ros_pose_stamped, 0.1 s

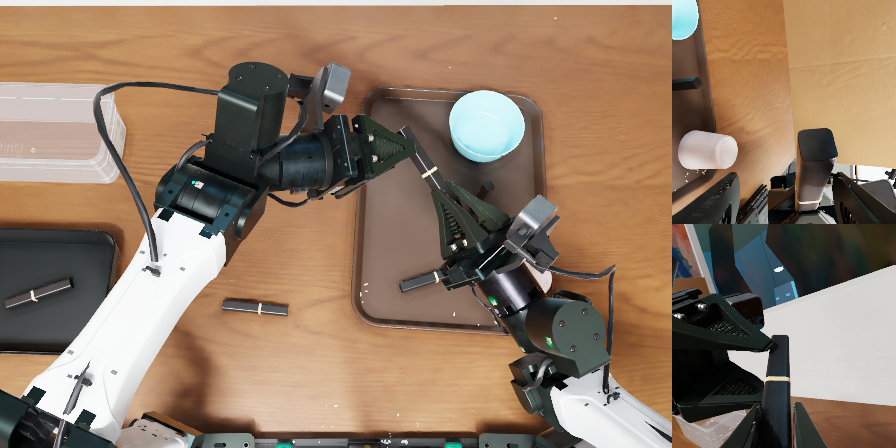R 281 -79 286, 76 57 29, 64 -70 -30, 14. L 323 -24 301, 23 -91 -34, -12 -38 92, 44. Camera 26 42 908, 34 0 -94, 0 -100 0
right_pose: {position: {x: 0.2812, y: -0.0793, z: 0.2864}, orientation: {x: -0.586, y: -0.095, z: -0.713, w: 0.373}}
right_gripper: {position: 0.0139}
left_pose: {position: {x: 0.3232, y: -0.0240, z: 0.3009}, orientation: {x: 0.819, y: 0.016, z: 0.132, w: 0.558}}
left_gripper: {position: 0.0437}

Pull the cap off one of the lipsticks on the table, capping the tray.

right_pose: {position: {x: 0.2812, y: -0.0793, z: 0.2863}, orientation: {x: -0.586, y: -0.095, z: -0.713, w: 0.373}}
right_gripper: {position: 0.0000}
left_pose: {position: {x: 0.3345, y: -0.0316, z: 0.3104}, orientation: {x: 0.830, y: 0.029, z: 0.125, w: 0.542}}
left_gripper: {position: 0.0426}
